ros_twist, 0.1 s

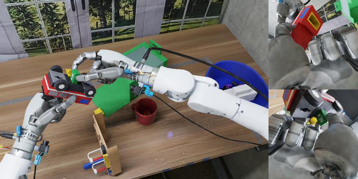R 487 97 373, -23 96 -17, -97 -21 13, 20, tips -55 -147 232, -52 -177 234, -23 -143 136, -2 -144 133, 17 -151 126. L 469 121 321, 0 -99 11, 97 -3 -25, 45, tips -80 139 220, -88 205 222, -45 148 126, -24 150 123, -4 157 116. Camera 39 67 852, 59 -17 -79, -28 -96 0

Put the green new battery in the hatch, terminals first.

right_twist: {linear: {x: -0.008, y: -0.002, z: -0.013}, angular: {x: 0.36, y: -0.06, z: -0.19}}
right_gripper: {position: 0.000}
right_thumb: {thumb_x: 0.000, thumb_y: 0.000, thumb_z: 0.000}
right_index: {index_x: 0.000, index_y: 0.000, index_z: 0.000}
right_middle: {middle_x: 0.000, middle_y: 0.000, middle_z: 0.000}
right_ring: {ring_x: 0.000, ring_y: 0.000, ring_z: 0.000}
right_little: {little_x: 0.000, little_y: 0.000, little_z: 0.000}
left_twist: {linear: {x: 0.000, y: 0.003, z: -0.003}, angular: {x: 0.00, y: 0.00, z: 0.00}}
left_gripper: {position: 0.005}
left_thumb: {thumb_x: 0.000, thumb_y: 0.000, thumb_z: 0.000}
left_index: {index_x: 0.000, index_y: 0.000, index_z: 0.000}
left_middle: {middle_x: 0.000, middle_y: 0.000, middle_z: 0.000}
left_ring: {ring_x: 0.000, ring_y: 0.000, ring_z: 0.000}
left_little: {little_x: 0.000, little_y: 0.000, little_z: 0.000}
